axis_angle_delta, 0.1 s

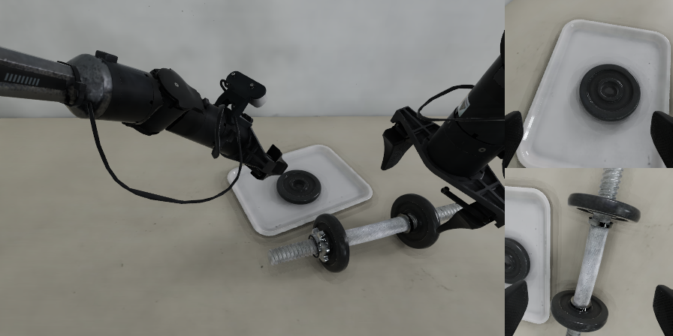R 288 -226 160, 23 6 -97, -87 -44 -23, 100. L 423 -16 124, 45 -55 -70, -79 -61 -3, 100. Camera 13 -10 446, 75 2 -66, 1 -100 -2

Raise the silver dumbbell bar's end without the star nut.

right position: 0.7 0.7 -1.3; rotation: 0.00 0.75 -0.66 7.6
left position: 0.1 -2.9 -2.4; rotation: -0.17 0.44 -0.88 3.3
